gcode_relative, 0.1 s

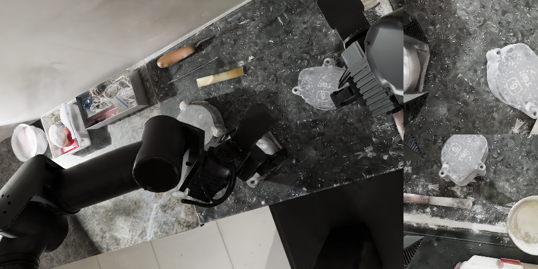R 290 -296 141, 0 0 -100, 14 -99 0, 103. L 258 -47 59, 10 -16 -98, -86 -51 0, 70. Camera 246 -295 851, 9 45 -89, -31 -83 -46

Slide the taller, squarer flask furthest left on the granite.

T2 G91 G1 X-2.0 Y2.6 Z0.0 A0.1 B0.0 C-0.8 S69.7
